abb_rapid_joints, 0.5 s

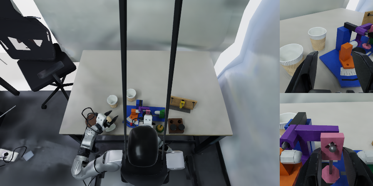R joints -17 -6 44 -25 24 32 -64, 307 -20 101, 98 -4 -19, -4 -100 1, 25. L joints 19 63 16 -21 -59 4 -34, 271 186 155, 76 -62 -17, -63 -78 1, 47. Camera -117 3 1061, 51 3 -86, 3 -100 -2
T_ROB_R: MoveAbsJ [-17.5,-6.1,44.1,-24.9,24.0,31.7,-63.8], vmax, fine, tool0;
T_ROB_R: g_MoveTo 24.5;
T_ROB_L: MoveAbsJ [19.0,63.1,16.1,-20.6,-58.7,4.0,-34.0], vmax, fine, tool0;
T_ROB_L: g_MoveTo 46.6;

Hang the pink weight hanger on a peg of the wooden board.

T_ROB_R: MoveAbsJ [-14.0,-7.1,48.5,-29.4,21.8,31.8,-67.1], vmax, fine, tool0;
T_ROB_R: g_MoveTo 13.1;
T_ROB_L: g_MoveTo 47.4;
